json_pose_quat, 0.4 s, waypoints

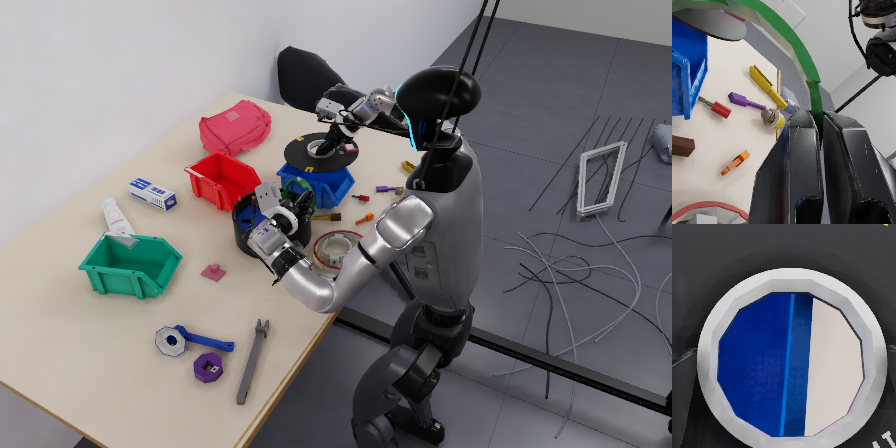R 390 -215 124, 67 16 -72, 24 -97 0, 72. L 264 43 173, 5 -100 5, -75 0 66, 4. Camera -285 827 881, 40 -66 -64, -85 -52 0
{"right": {"position": [0.390, -0.215, 0.124], "rotation": [0.042, -0.922, -0.111, -0.369], "gripper": 0.072}, "left": {"position": [0.264, 0.043, 0.173], "rotation": [0.653, 0.637, -0.267, 0.311], "gripper": 0.004}}

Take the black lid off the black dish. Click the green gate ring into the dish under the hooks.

{"right": {"position": [0.385, -0.289, 0.130], "rotation": [0.024, -0.919, -0.039, -0.391], "gripper": 0.031}, "left": {"position": [0.275, -0.010, 0.188], "rotation": [0.783, 0.521, -0.136, 0.312], "gripper": 0.000}}
